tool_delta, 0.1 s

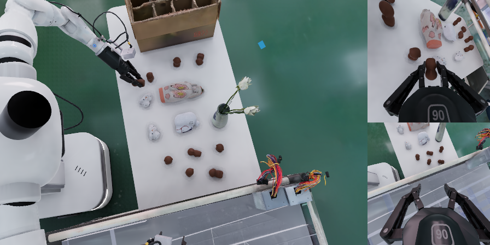R -40 993 -144, 19 85 48, 98 -12 -17, 74. L -214 1270 522, 65 65 -40, -8 -47 -88, 35. Camera 1333, 0 97 24, 100 0 0

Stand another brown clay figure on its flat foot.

R500500500500500500501 L503507505500505482465
